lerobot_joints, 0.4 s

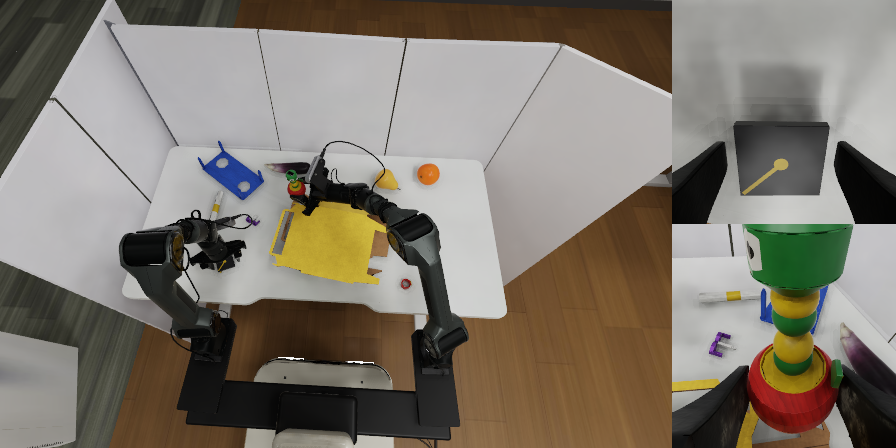R joints 29 132 -90 -79 -35 50, 441 107 136, 32 85 -41, 95 -30 10, 58. L joints 8 99 -34 1 29 -18, 226 326 30, -1 0 -100, 39 -92 0, 74. Camera -153 -38 1067, 46 2 -89, 5 -100 1
{"right_j1.pos": 29.0, "right_j2.pos": 131.8, "right_j3.pos": -89.9, "right_j4.pos": -78.6, "right_j5.pos": -34.6, "right_j6.pos": 50.2, "right_grip.pos": 58, "left_j1.pos": 8.2, "left_j2.pos": 98.8, "left_j3.pos": -33.8, "left_j4.pos": 0.8, "left_j5.pos": 29.4, "left_j6.pos": -17.8, "left_grip.pos": 74}

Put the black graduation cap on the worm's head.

{"right_j1.pos": 29.0, "right_j2.pos": 131.8, "right_j3.pos": -89.9, "right_j4.pos": -78.6, "right_j5.pos": -34.6, "right_j6.pos": 50.2, "right_grip.pos": 47, "left_j1.pos": 8.3, "left_j2.pos": 98.8, "left_j3.pos": -33.5, "left_j4.pos": 0.9, "left_j5.pos": 29.0, "left_j6.pos": -17.8, "left_grip.pos": 72}
